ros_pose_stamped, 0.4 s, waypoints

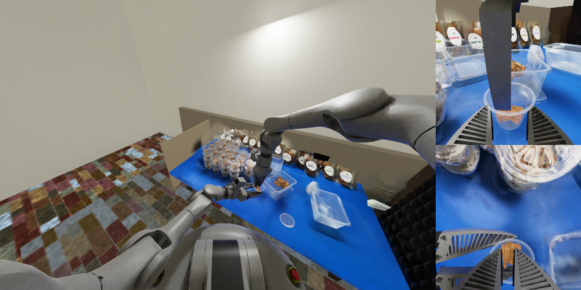R 537 -218 77, 0 0 -100, 34 -94 0, 17. L 529 -220 45, 34 -88 -34, -93 -36 0, 53. Base. Camera 34 26 693, 84 0 -54, 0 -100 0
right_pose: {position: {x: 0.5368, y: -0.2179, z: 0.0770}, orientation: {x: 0.985, y: 0.174, z: 0.000, w: 0.001}}
right_gripper: {position: 0.0167}
left_pose: {position: {x: 0.5287, y: -0.2197, z: 0.0450}, orientation: {x: 0.675, y: -0.462, z: 0.475, w: 0.325}}
left_gripper: {position: 0.0531}
base: {forward: 0.0000, left: 0.0000, turn_left: 0.000}

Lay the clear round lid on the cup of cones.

right_pose: {position: {x: 0.5354, y: -0.2173, z: 0.0816}, orientation: {x: 0.985, y: 0.175, z: 0.000, w: 0.000}}
right_gripper: {position: 0.0193}
left_pose: {position: {x: 0.5288, y: -0.2196, z: 0.0453}, orientation: {x: 0.675, y: -0.462, z: 0.475, w: 0.325}}
left_gripper: {position: 0.0518}
